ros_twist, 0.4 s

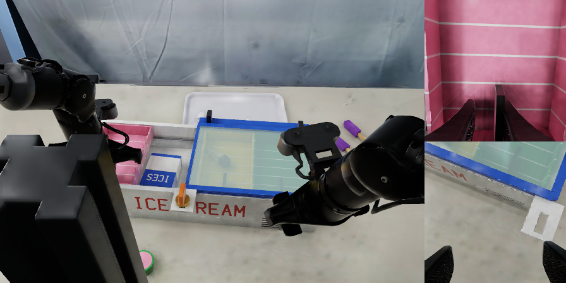R 187 -173 151, 40 15 -91, 35 -94 0, 74. L 324 169 72, 15 -2 -99, -7 -100 1, 22. Camera -157 -48 592, 75 2 -66, 3 -100 0

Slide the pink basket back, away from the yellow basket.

right_twist: {linear: {x: 0.000, y: 0.000, z: 0.000}, angular: {x: 0.00, y: 0.00, z: 0.00}}
right_gripper: {position: 0.074}
left_twist: {linear: {x: 0.001, y: 0.025, z: 0.000}, angular: {x: 0.00, y: 0.00, z: 0.01}}
left_gripper: {position: 0.022}
